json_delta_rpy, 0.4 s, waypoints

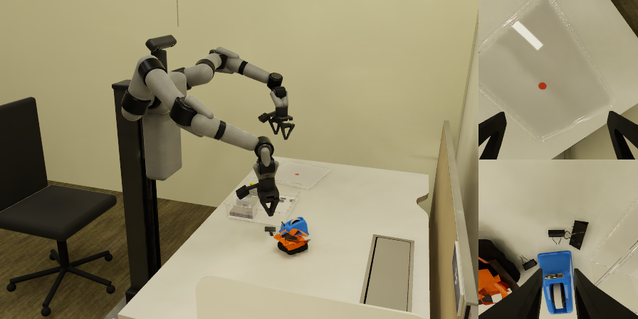R 492 -158 92, 10 7 -99, -46 89 1, 27. L 362 413 196, 0 0 -100, -71 70 0, 89. Camera 943 -1638 850, -34 88 -34, 93 36 0

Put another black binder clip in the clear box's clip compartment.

{"right": {"position": {"x": 0.6, "y": 1.8, "z": -10.8}, "rotation": {"roll": -0.3, "pitch": 0.0, "yaw": 0.6}}, "left": {"position": {"x": 0.0, "y": 0.1, "z": 0.0}}}
